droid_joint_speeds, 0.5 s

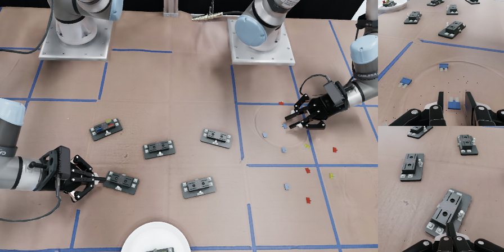R joints 78 -54 94 -108 -48 -123, 616 -187 42, -15 72 -68, 98 20 -1, 0. L joints -35 -111 -129 -78 49 150, 405 412 28, 22 -84 -50, -97 -25 0, 30. Camera 871 14 798, -50 6 -86, 2 100 6

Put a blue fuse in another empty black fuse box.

[0.00, 0.02, 0.01, -0.03, 0.00, 0.00, 1.00, -0.01, -0.02, 0.01, 0.01, 0.01, 0.01, 0.75]
